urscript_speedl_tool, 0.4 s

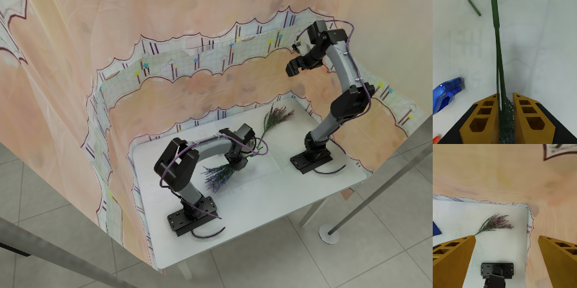R 369 673 930, -21 87 44, 89 -2 45, 93. L 93 901 575, 21 96 20, 50 7 -86, 15. Camera 983, 0 80 60, 100 0 0

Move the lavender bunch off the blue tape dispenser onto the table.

speedl(in_tool([-0.005, -0.025, 0.007, 0.01, -0.01, -0.02]), a=5) # right
rq_move(0) # right
speedl(in_tool([-0.002, 0.051, 0.074, -0.06, -0.38, 0.15]), a=5) # left
rq_move(255) # left
